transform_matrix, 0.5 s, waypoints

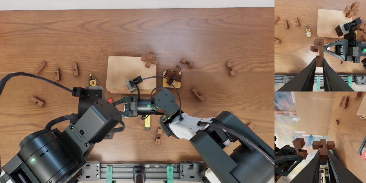R 228 95 162, -1 100 -3, 9 -3 -100, 17. L 196 117 227, 44 -3 -90, 0 -100 4, 18. Camera 145 4 705, 25 1 -97, 0 -100 -1
right matrix: 0.996 0.090 -0.012 0.228 0.014 -0.026 1.000 0.095 0.090 -0.996 -0.027 0.162; gripper: 0.017
left matrix: 0.897 0.003 0.443 0.196 0.021 -0.999 -0.034 0.117 0.442 0.040 -0.896 0.227; gripper: 0.018

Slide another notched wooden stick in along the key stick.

right matrix: 0.996 0.091 -0.012 0.228 0.014 -0.025 1.000 0.095 0.091 -0.996 -0.026 0.162; gripper: 0.000
left matrix: 0.867 -0.009 0.499 0.199 0.044 -0.995 -0.094 0.120 0.497 0.103 -0.862 0.213; gripper: 0.000
